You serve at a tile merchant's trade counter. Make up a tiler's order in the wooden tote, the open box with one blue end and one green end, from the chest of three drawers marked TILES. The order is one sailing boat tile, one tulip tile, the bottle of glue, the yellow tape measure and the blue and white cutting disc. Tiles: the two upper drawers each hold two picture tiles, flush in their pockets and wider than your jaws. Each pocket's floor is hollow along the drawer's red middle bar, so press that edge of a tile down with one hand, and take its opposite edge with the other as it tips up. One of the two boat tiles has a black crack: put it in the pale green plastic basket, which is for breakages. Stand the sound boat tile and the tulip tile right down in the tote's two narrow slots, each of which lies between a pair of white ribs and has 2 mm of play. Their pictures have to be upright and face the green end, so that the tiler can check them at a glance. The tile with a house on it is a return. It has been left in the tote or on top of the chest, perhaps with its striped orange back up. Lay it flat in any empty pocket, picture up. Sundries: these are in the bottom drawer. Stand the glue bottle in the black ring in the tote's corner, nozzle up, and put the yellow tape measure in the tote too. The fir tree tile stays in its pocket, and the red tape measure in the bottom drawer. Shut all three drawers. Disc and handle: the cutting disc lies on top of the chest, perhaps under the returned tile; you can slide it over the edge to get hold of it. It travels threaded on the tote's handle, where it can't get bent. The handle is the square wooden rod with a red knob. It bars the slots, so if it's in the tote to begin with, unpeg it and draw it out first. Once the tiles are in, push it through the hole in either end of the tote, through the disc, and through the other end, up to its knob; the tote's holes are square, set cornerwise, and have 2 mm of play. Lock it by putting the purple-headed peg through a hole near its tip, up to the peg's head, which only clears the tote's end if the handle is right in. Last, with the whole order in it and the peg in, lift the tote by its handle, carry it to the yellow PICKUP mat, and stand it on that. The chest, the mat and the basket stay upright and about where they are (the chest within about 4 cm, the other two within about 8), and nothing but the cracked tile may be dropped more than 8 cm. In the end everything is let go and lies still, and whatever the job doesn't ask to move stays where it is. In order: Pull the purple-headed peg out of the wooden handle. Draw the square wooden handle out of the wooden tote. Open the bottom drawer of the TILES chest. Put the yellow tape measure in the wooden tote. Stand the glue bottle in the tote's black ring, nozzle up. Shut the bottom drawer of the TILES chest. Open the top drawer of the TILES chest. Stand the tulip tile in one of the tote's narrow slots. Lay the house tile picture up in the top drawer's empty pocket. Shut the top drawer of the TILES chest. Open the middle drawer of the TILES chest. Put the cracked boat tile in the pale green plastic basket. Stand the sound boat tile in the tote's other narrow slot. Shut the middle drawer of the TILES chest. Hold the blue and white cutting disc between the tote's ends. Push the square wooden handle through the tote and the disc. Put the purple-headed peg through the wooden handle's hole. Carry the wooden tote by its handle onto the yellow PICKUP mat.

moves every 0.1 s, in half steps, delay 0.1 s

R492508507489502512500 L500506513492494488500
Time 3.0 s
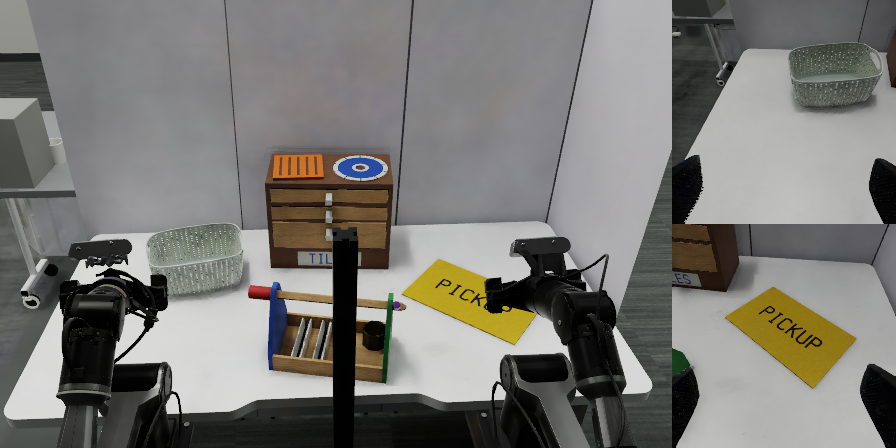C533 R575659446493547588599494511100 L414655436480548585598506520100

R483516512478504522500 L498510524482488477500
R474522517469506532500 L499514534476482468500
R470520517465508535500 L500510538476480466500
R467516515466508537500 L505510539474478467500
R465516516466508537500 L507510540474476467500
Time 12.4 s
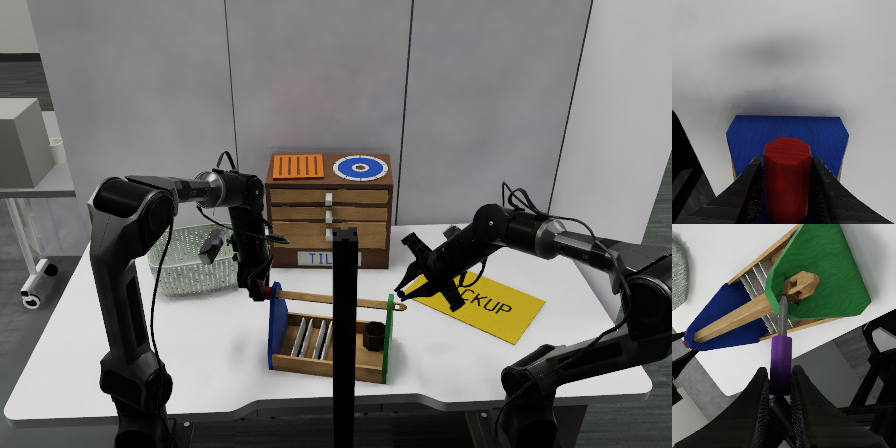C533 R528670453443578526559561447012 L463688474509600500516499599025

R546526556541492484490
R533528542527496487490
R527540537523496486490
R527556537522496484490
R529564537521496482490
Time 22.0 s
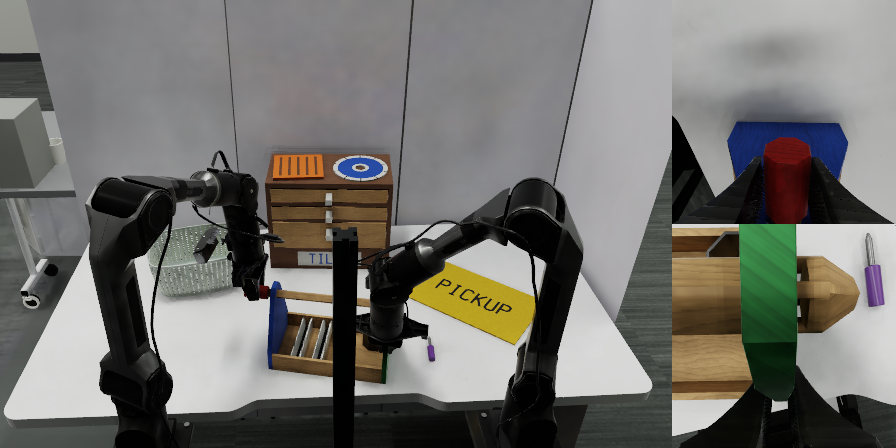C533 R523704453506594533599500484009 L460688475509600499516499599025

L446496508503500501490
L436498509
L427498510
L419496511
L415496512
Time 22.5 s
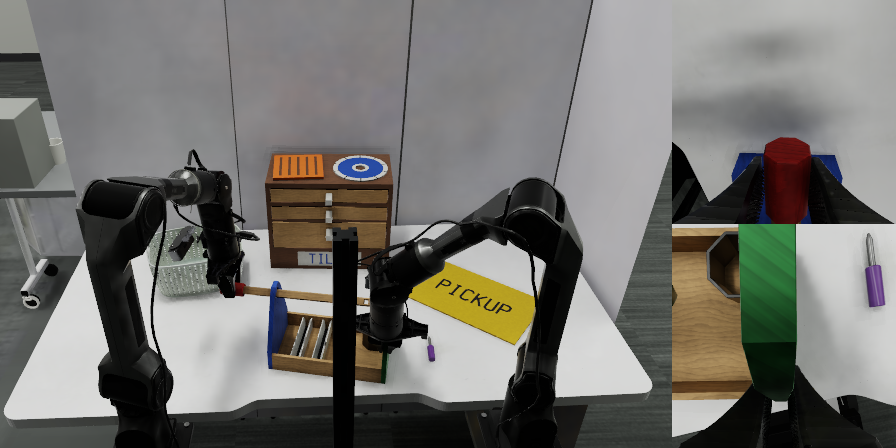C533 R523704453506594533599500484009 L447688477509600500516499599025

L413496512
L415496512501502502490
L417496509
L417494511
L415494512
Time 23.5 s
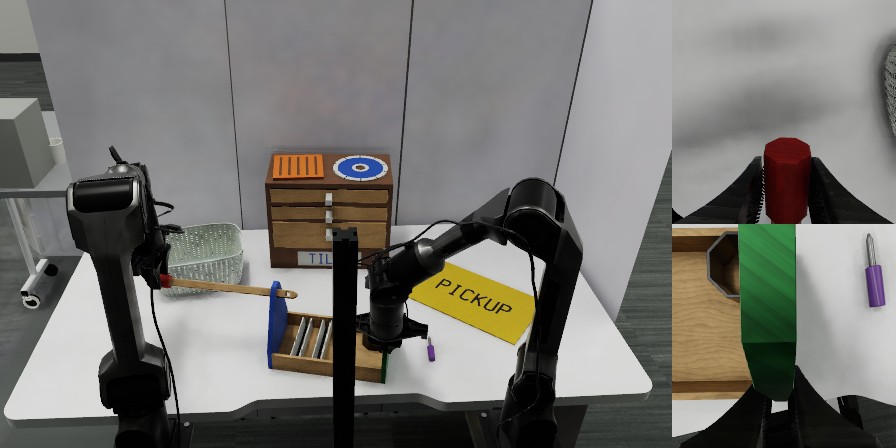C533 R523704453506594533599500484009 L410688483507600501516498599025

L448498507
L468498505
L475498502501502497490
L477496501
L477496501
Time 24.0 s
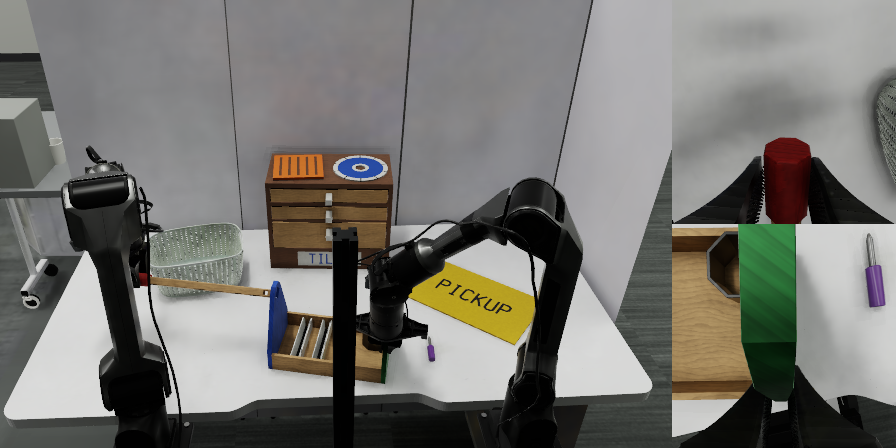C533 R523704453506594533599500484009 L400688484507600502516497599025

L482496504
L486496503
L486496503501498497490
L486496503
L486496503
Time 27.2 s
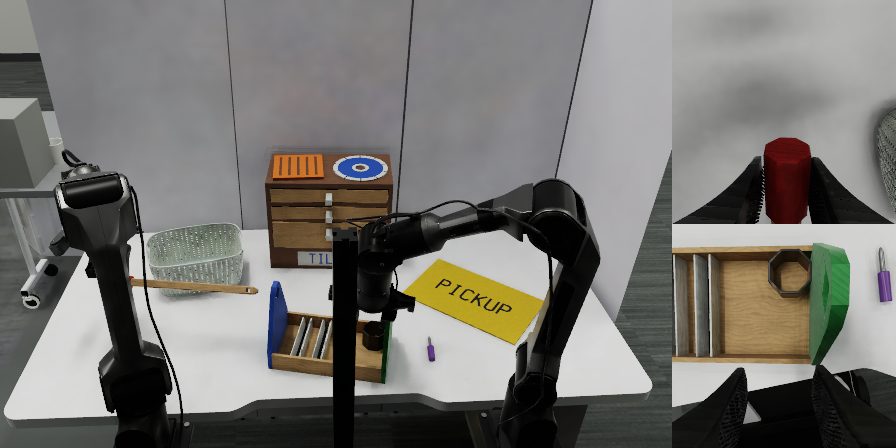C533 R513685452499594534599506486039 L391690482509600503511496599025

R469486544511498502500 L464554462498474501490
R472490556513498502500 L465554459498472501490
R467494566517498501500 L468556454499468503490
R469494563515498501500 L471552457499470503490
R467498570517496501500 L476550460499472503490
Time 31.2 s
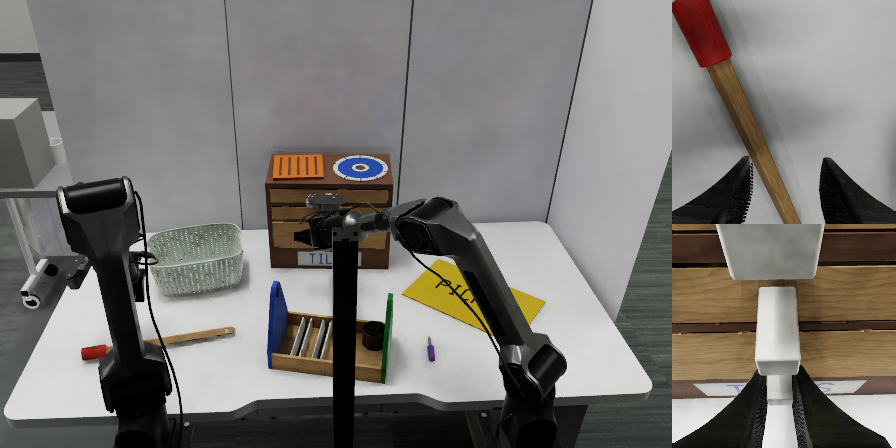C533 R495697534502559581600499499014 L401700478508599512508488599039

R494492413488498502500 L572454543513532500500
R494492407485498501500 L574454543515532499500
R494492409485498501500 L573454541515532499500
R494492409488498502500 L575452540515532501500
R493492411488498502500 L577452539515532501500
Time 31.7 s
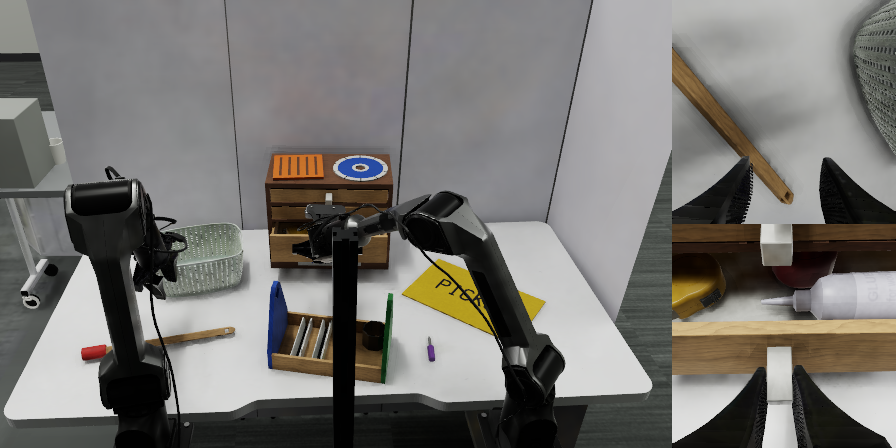C533 R495697519501565576600500499014 L415694487511598518529480594039

R495490415488498502500 L574452538515530501500
R496490425490498501500 L575452536515532501500
R495490434492498501500 L577450535515532501500
R495490442494498502500 L577452533515532501500
R496490451 L577452533515532501500
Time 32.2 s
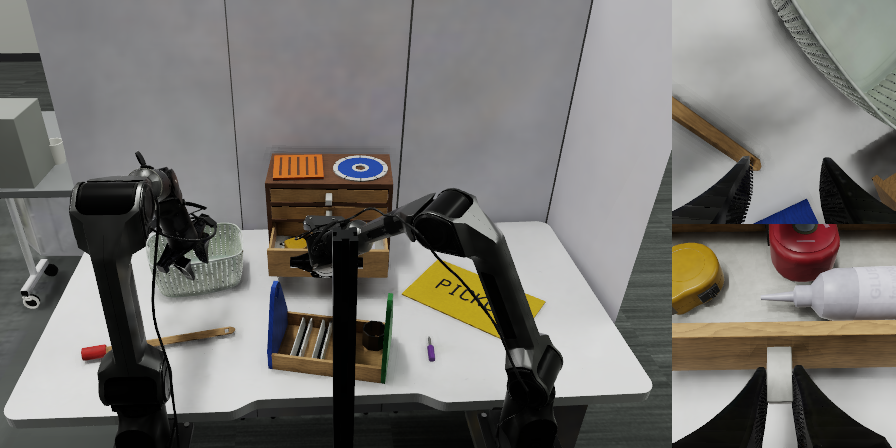C533 R495697505501570571600499499014 L430687494515596524548472583039

R495490455 L578452531515532501500
R495490461 L575456529513532502500
R496490470 L577460527513532502500
R495488479 L579462526513532502500
R496488482 L574462526514530504500
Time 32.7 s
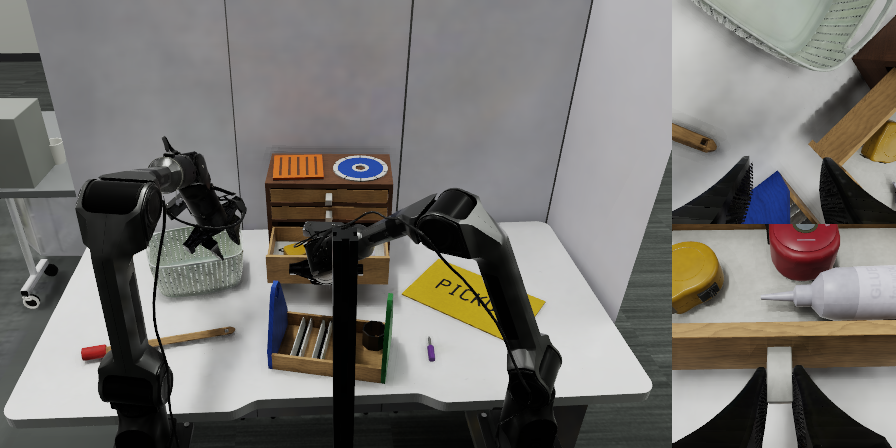C533 R494697500501571571600500499014 L446679500521593529564465568039

R496488482498498501527 L576460525516532503500
R496488482498498501527 L576460525516532503500
R497490486498500501516 L573462524516532505500
R504486488 L575462523516532505500
R506484485 L573462524516530505500
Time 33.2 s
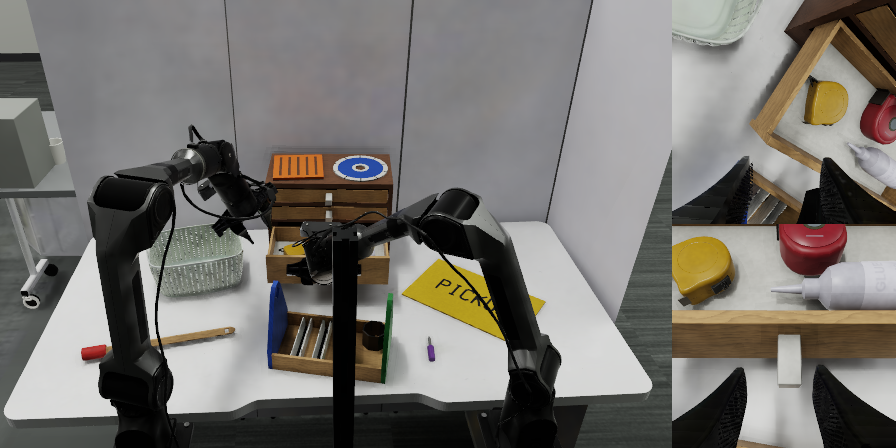C533 R493695498500571570600500501039 L462673506527590533576458549039

R504480482 L568462521516528505500
R502486487 L547472514512522504500
R502490489 L539476510510518505500
R503490490 L537478509508516504500
R503492490 L537476509510516503500
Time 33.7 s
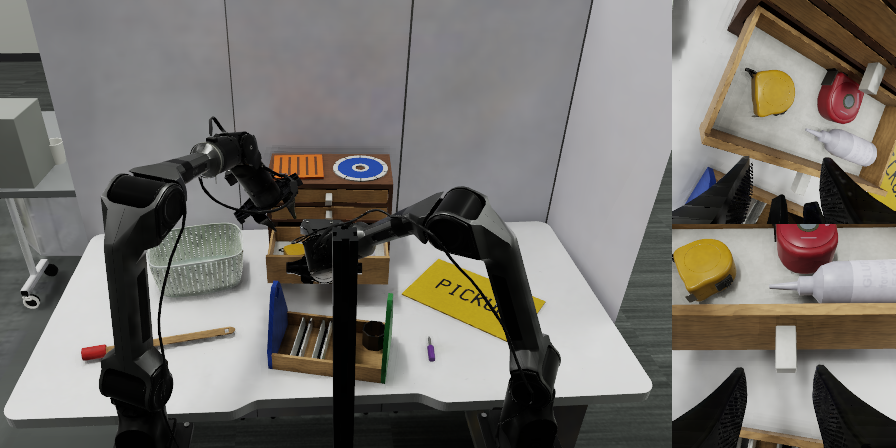C533 R494692495500571570600500500040 L473668509532588536583456534039

R502492493 L532478506510514503500
R503494495 L527480504508512504500
R503494495 L523482505508510504500
R503494495 L519482506508510504500
R501494496 L518484504508510504500
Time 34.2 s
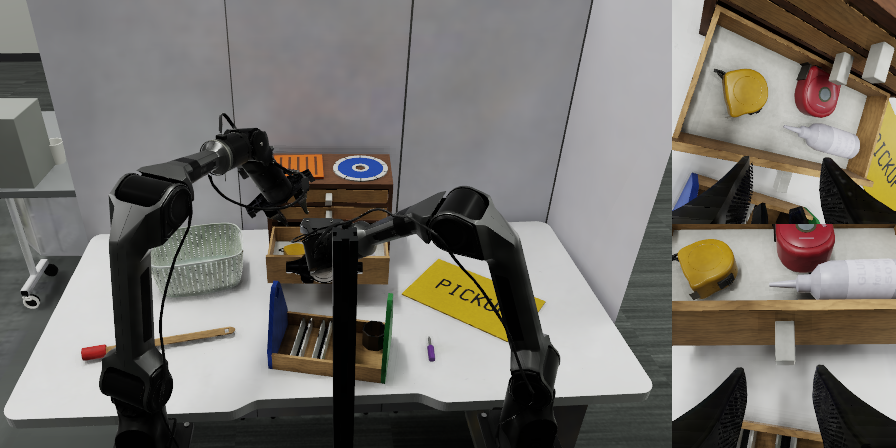C533 R494690493500571570600500500040 L479666510534586537585455526039

R501496496 L518484504505510503500
R501496497 L516484503505508503500
L511486502505506503500
L506488500503504503500
L504488501
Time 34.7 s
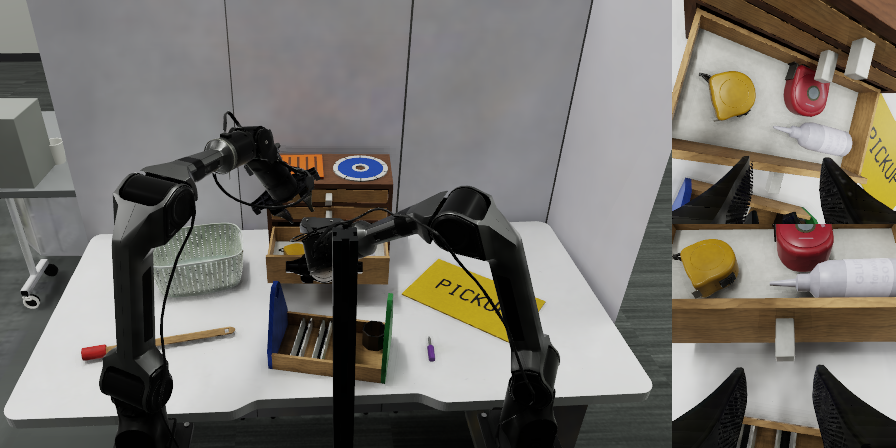C533 R494689492500571570600500500040 L482665511535586537586455522039

L503488501
L502490499
L502490499
L502492499
L502492499
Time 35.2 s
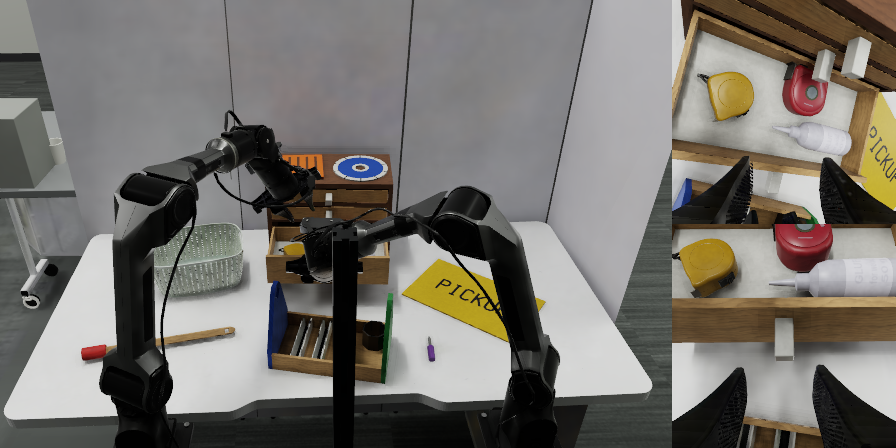C533 R494690492500571570600500500040 L482664511535586538587456521039

L500496500
hold
hold
R518478509500506506500
R534454518502510512500
R533458516502510512500
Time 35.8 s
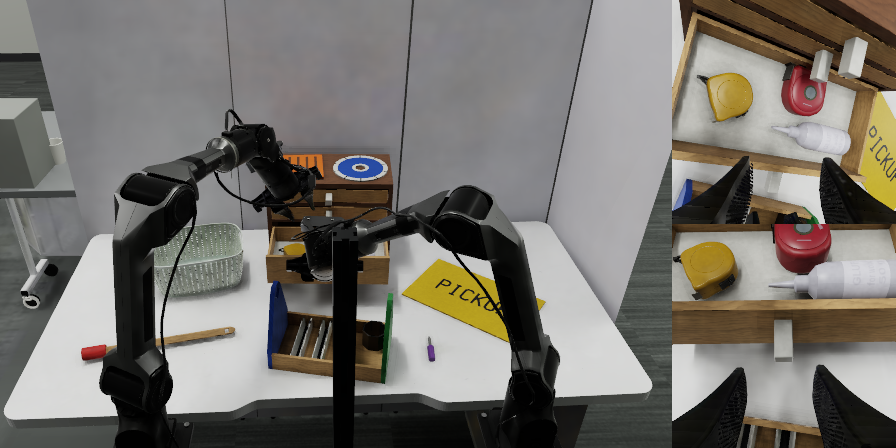C533 R495687492500571570600501499040 L482664511535586538587456520039

R545466527499512511500
R555474532498514511500
R551480531497512510500
R552482535499512511500
R555484538500510513500
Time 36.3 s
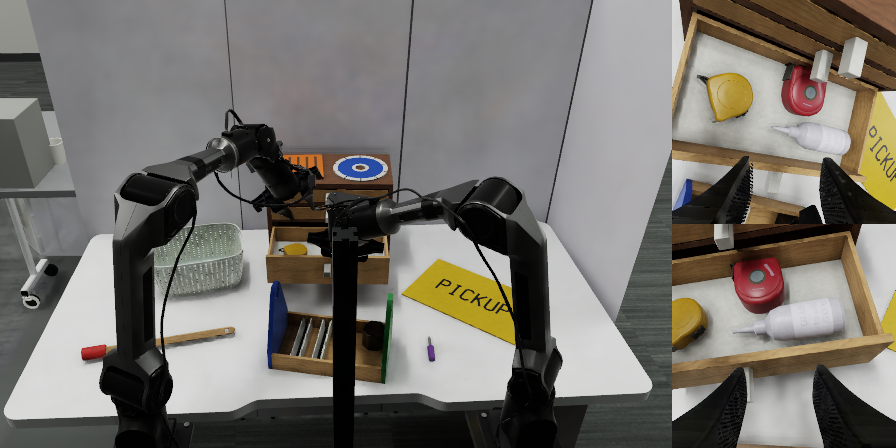C533 R505679499502571571599509488040 L482664511535586538587456520039

R555488536499510511500
R556486536500510513500 L497514503503502509500
R561482536500510513500 L492528507507506521500
R555482532500508513500 L492534509508506525500
R557478531502508512500 L491544511507506527500
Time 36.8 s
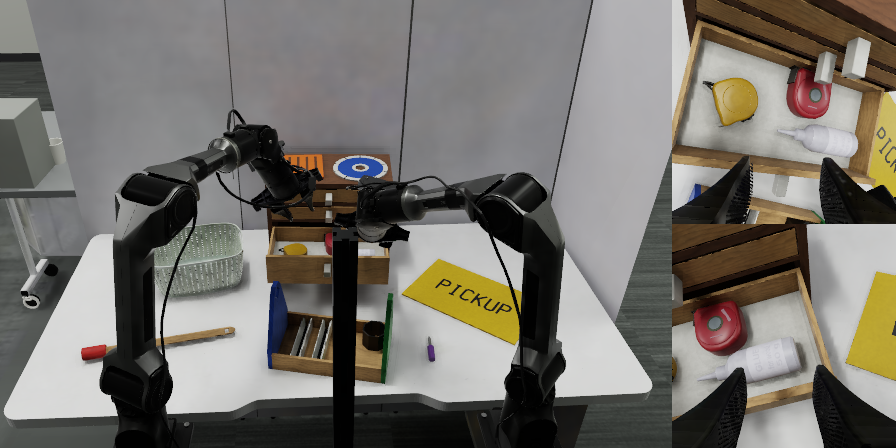C533 R518675506504571571596516478040 L481665511530587539590461517039

R559478531503508514500 L492550513506506530500
R556478529502508512500 L494548513505506528500
R534488518501504508500 L492552513508508531535
R509496508 L492552515510510535535
R497502503 L494542513507506527521
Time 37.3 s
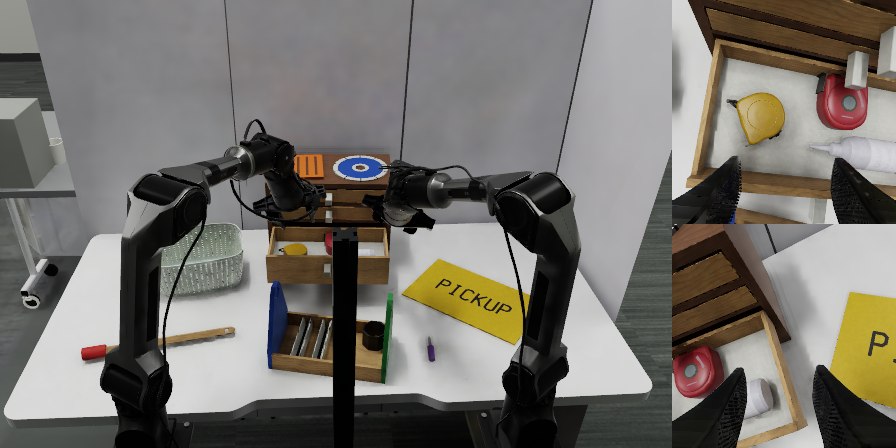C533 R530671512505570571593523471040 L479672513514589543597480510062

R492502501 L495540510506506525500
R492502501 L495538510506506523500
R492502501 L497538510506508523500
R494502500 L498534507504506518500
R496502501 L498530507505506515500
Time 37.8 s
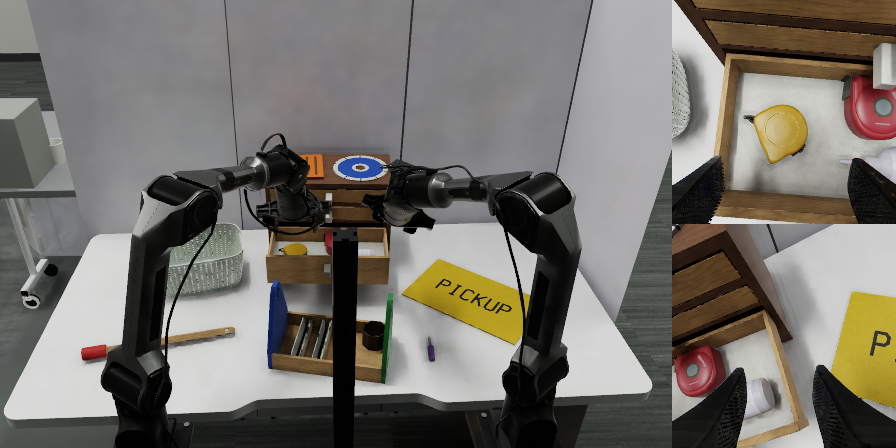C533 R530671512504570571593524472040 L478678515501588547600497504073

L500528506505506515500
L500528506506506517500
L502530506506506517500
L502528506505506515500
L501522504501504510500
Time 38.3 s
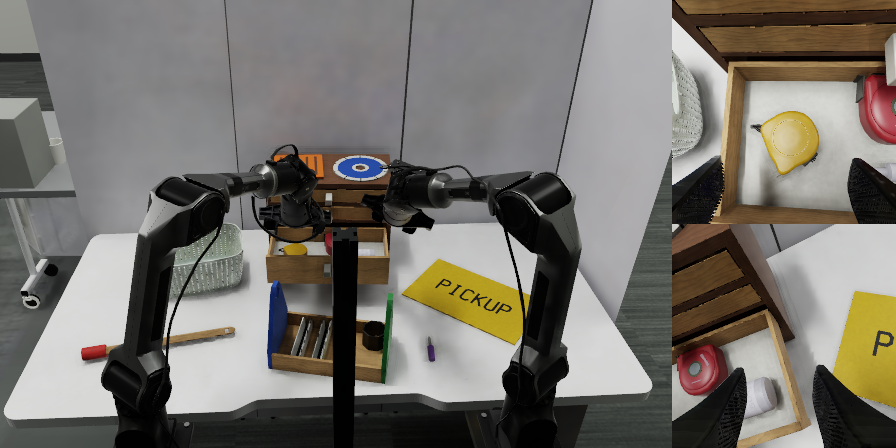C533 R529671512503570571593524472040 L477682517493586550600508500073

L503518501
L502514499
L502512499
L502510499
L502512499
L502510499
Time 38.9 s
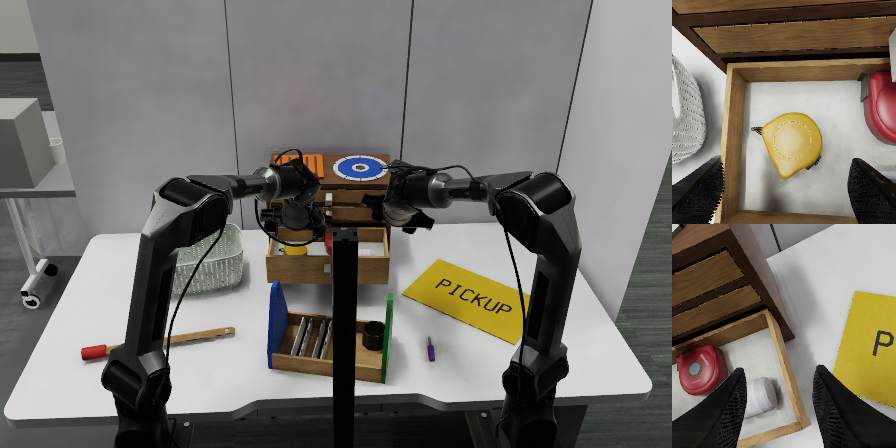C533 R529671512503570571593524472040 L477683517491586551599511499073

L502506499
L502504499
hold
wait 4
L498524513
L495548529
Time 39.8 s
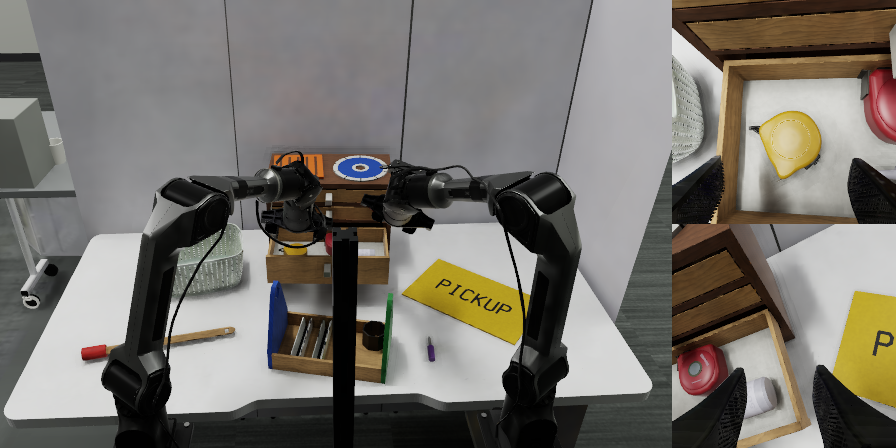C533 R529671512503570571593524472040 L478685517491586551599511499073

L491562537
L488560538500500500500
L489546535
L491536530
L495518523
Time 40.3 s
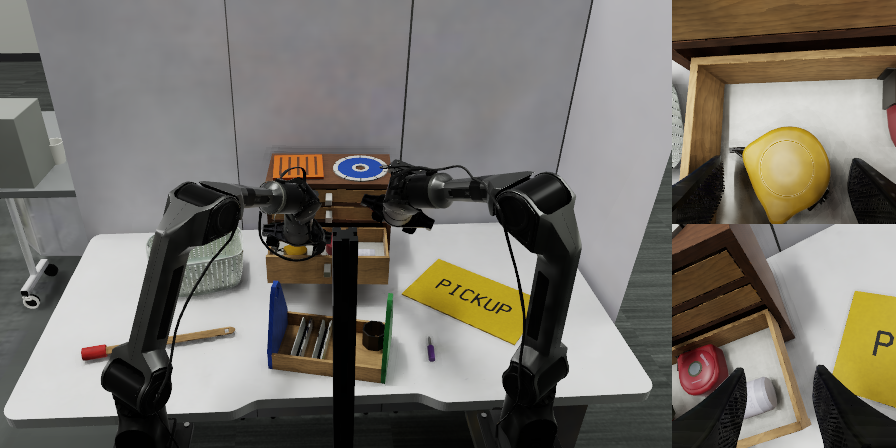C533 R529671512503570571593524472040 L477697522491586550599512498073

L497502516
L498496511
L497496510
L496494508502498499460
L496494508502498499460
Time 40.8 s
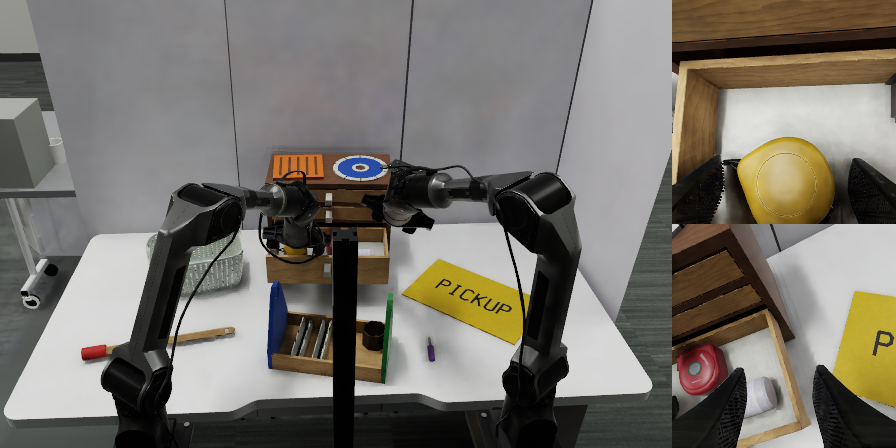C533 R529671512503570571593524472040 L477699524491586550599512497067

L496494506502498499460
L497494505502500499460
L499494504502500499460
L499494503502500499460
L501496502
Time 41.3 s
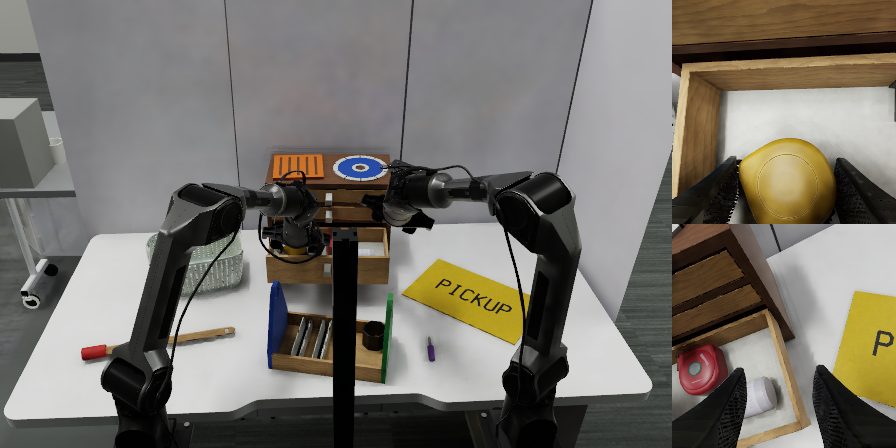C533 R529671512503570571593524472040 L476699524491586550599512498055

L503496501
L502468499
L499438498
L501420491500504500490
L504414486498506501490
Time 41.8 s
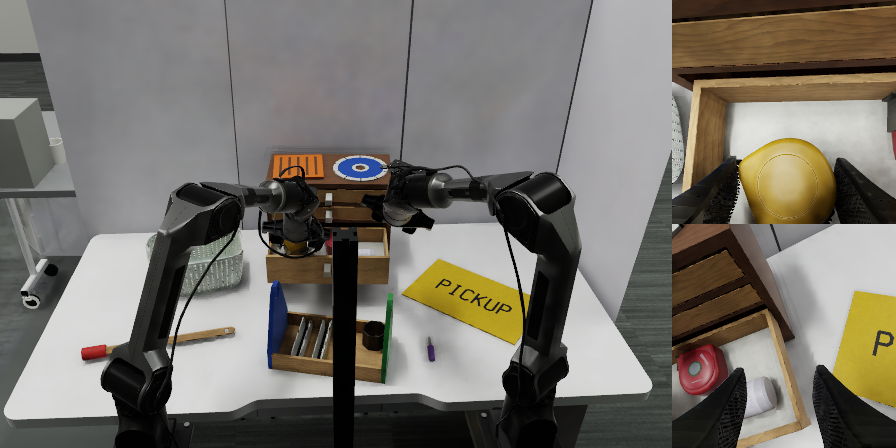C533 R529671512503570571593524472040 L476694526491585552599511498055

L509430476496516501490
L516444467494524502490
L528456457494534502490
L533464449494540502490
L534470440494546502490
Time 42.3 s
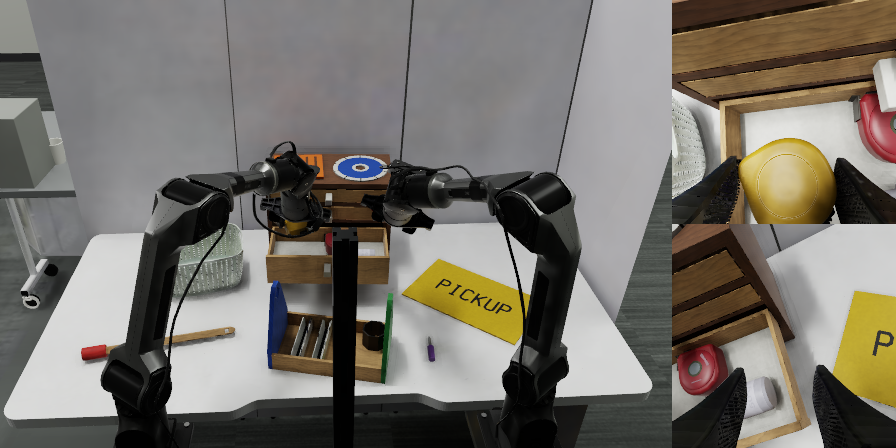C533 R529671512503570571593524472040 L478681522497585552598513485055

L536472439494550502490
L538474438494552500490
L540478436494552500490
L539484434494552500490
L538488432496552499490
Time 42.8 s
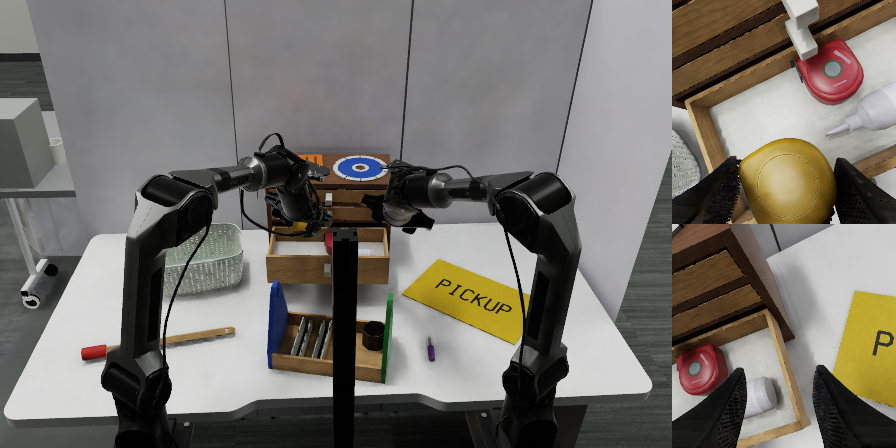C533 R529671512503570571593524472040 L483676511512588547587513453055

L536496431496550499490
L536500431496550499490
L535508429496550499490
L535514429496552499490
L535522429496552499490
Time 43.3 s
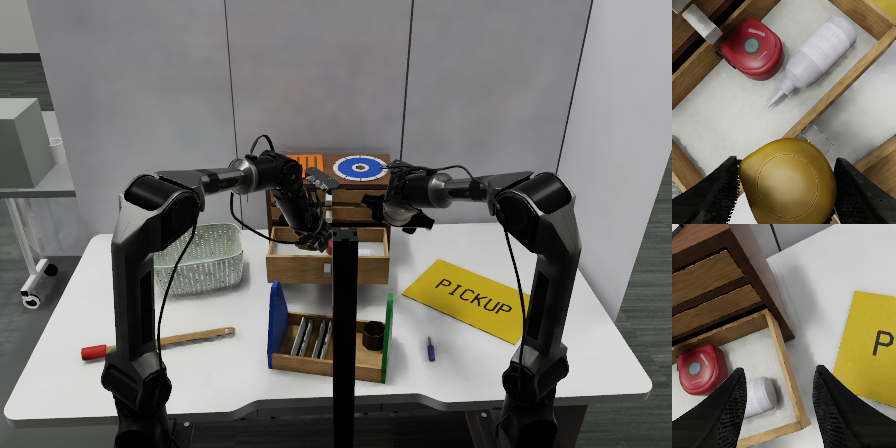C533 R529671512503570571593524472040 L488676499525589537566512426055

L535528429496552499490
L537536428495550497490
L537540428495550497490
L539546428497550497490
L541548427497550497490
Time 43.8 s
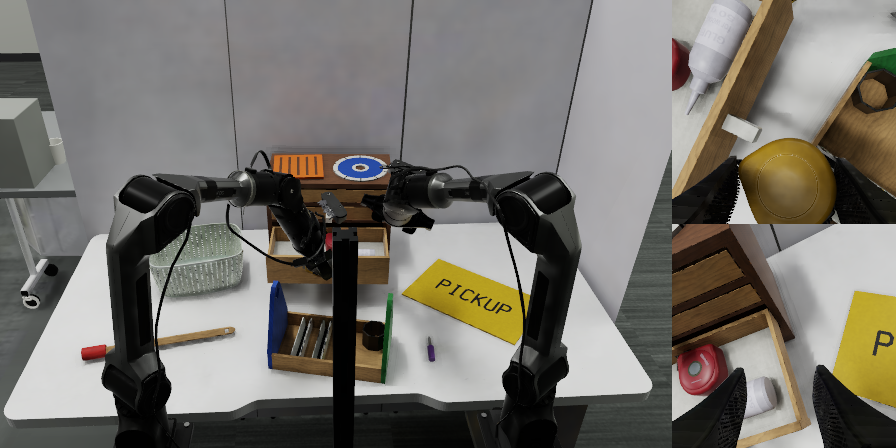C533 R529671512503570571593524472040 L494683486535591523536509407055

L531534447499534496490
L529538448497532497490
L531550441496536499490
L526546447496530499490
L528552446496530499490
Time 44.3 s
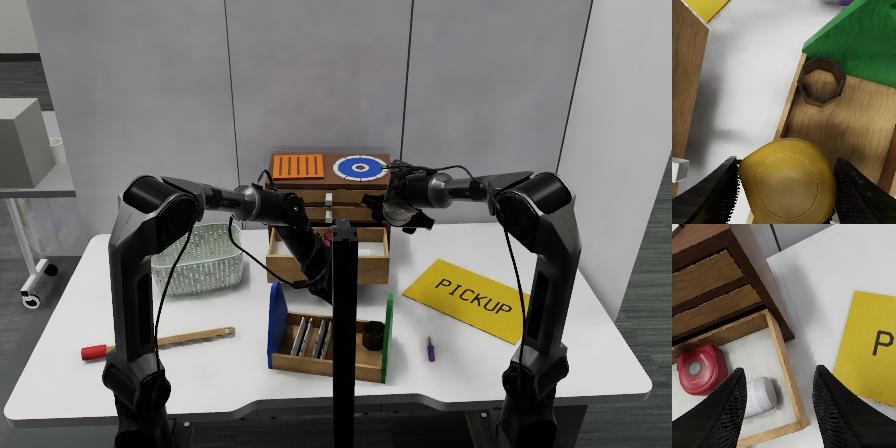C533 R529671512503570571593524472040 L499691476540591513510509401055

L529558448496528499490
L527568455496524499490
L522574465496518499490
L515552476496508499490
L513548483
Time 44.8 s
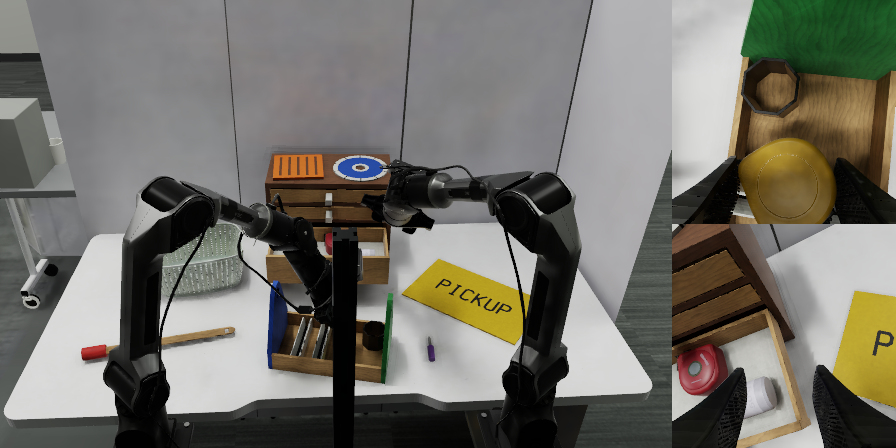C533 R529671512503570571593524472040 L503702469542591505494509401055

L513544487
L511544488
L508540487
L508534487
L508532487
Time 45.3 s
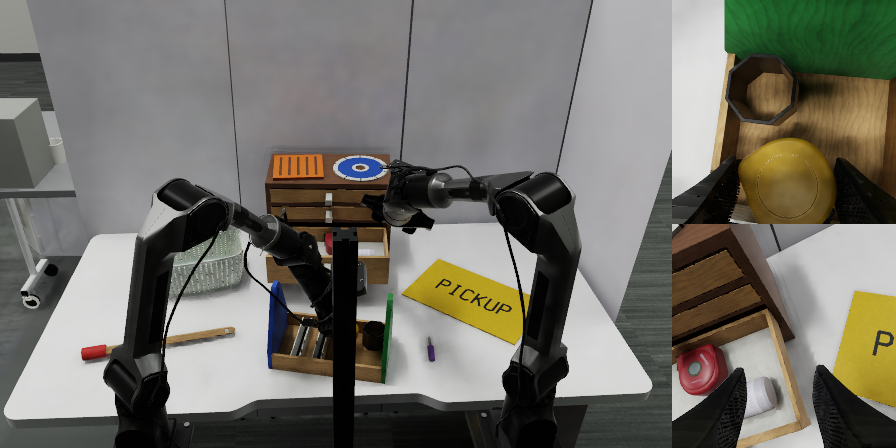C533 R529671512503570571593524472040 L505709469542591505494509401055

L508526485
L508524485
L508522485
L506524485
L506524487
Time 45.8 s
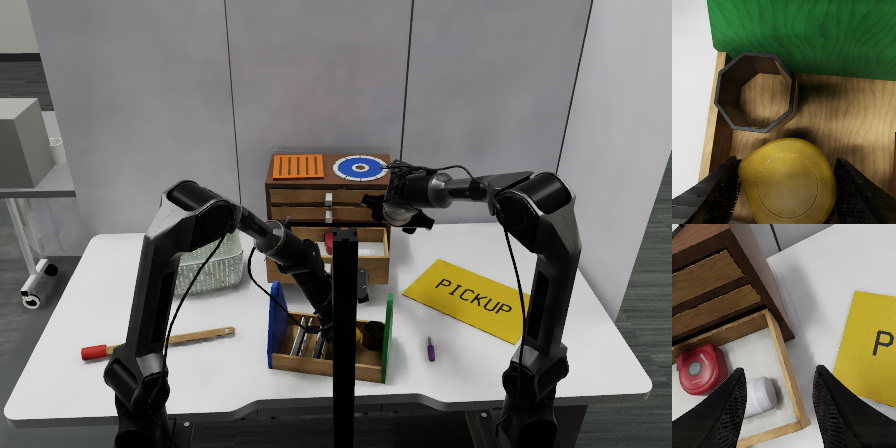C533 R529671512503570571593524472040 L506713469542591505493509401055

L506518485
L504512486
L504508486
L502506487
L502506487
L502506487
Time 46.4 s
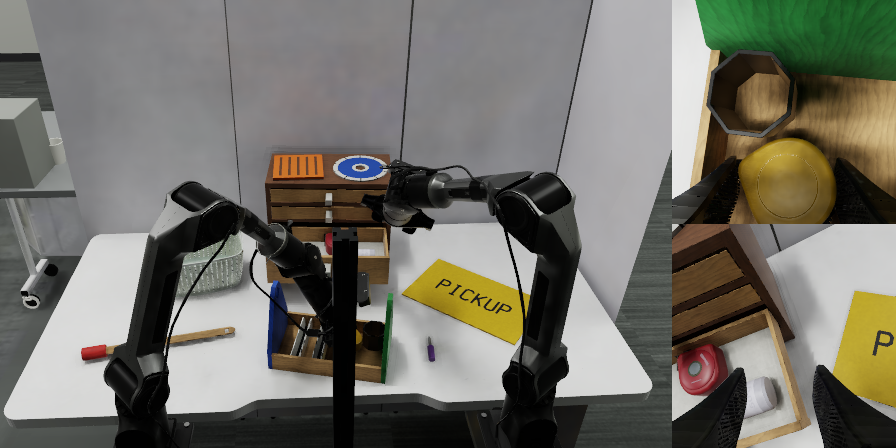C533 R529671512503570571593524472040 L507715469542591505494509401055

L501506489
L499506490
L498504494
L499502496
hold
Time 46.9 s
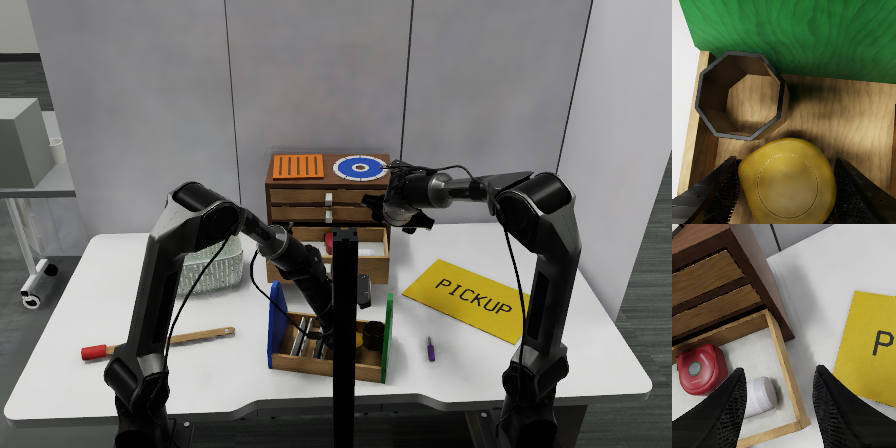C533 R529671512503570571593524472040 L507716468542591504494507400055

hold
L499500498500502500514
L499500498500502500511
L499500498500500500508
hold
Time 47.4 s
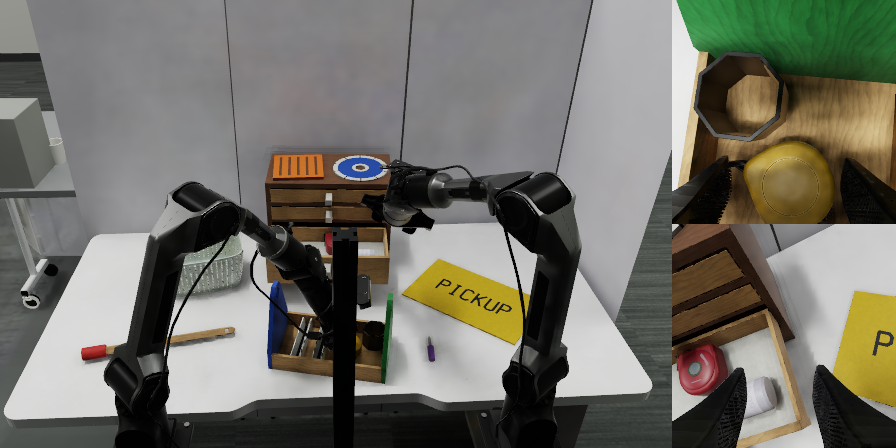C533 R529671512503570571593524472040 L507716468542590504493507401065

hold
hold
L491474499
L482448498
L478418503
L473400509500502500500
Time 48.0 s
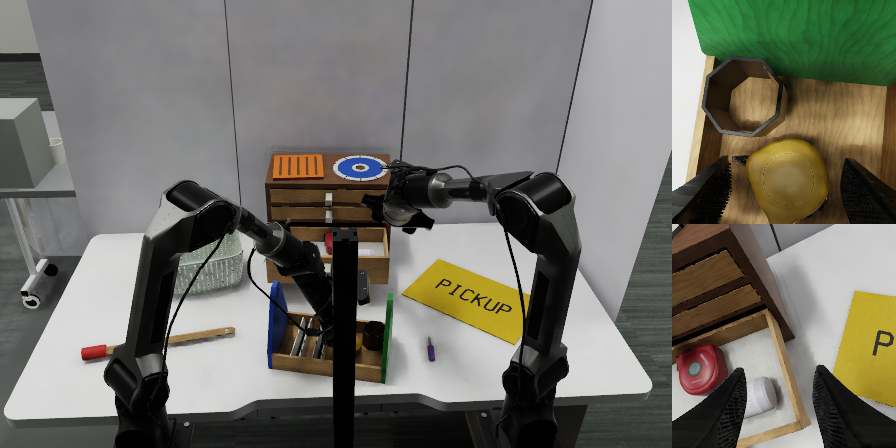C533 R529671512503570571593524472040 L506711467543590504494507400065

L472392530501500496500
L476384553501500489500
L471390577501498485500
L466396592502500482500
L468418593505500484500
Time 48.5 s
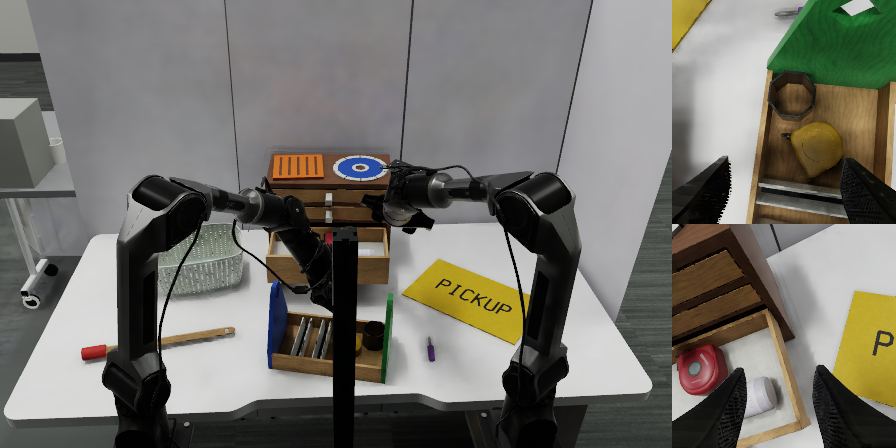C533 R529671512503570571593524472040 L501691476548588503494507400065

L475436587506500485500
L479454581505500490500
L485474556
L484482558501498496460
L483482567503496495460
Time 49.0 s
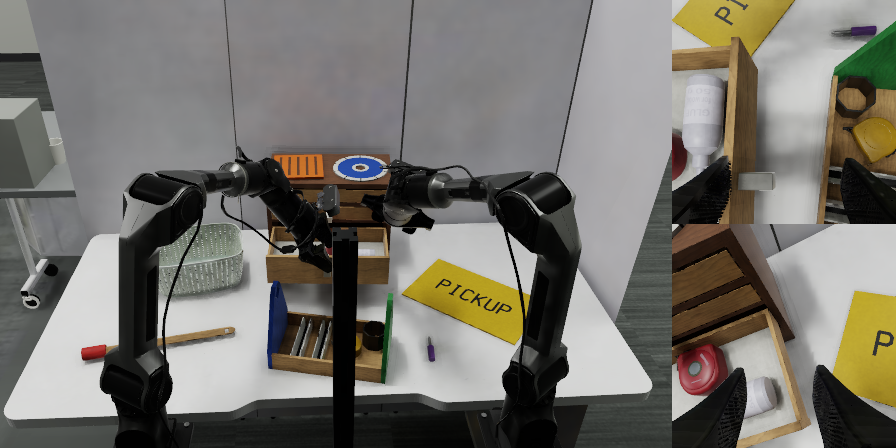C533 R529671512503570571593524472040 L497680492555583507496511401058

L481482580503496495474
L483484563503496497493
L484498558
L483510556501498497500
L481516557
